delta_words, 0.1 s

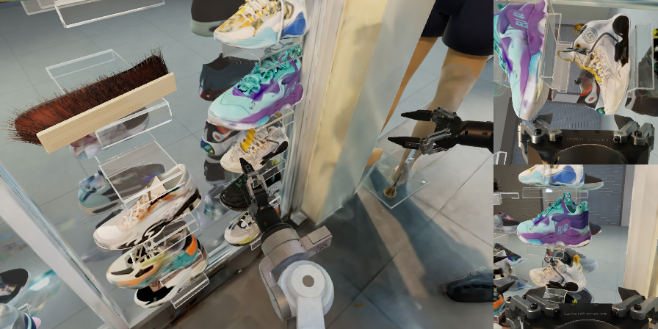R 324 411 529, -80 28 53, 56 1 83, 103. L -10 512 484, -38 -2 92, 5 100 5, 92. Camera 1159, 0 71 71, 100 0 0

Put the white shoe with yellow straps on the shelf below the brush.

L left 7 down 47 away 29 tipnear 1 cw 1 close 3
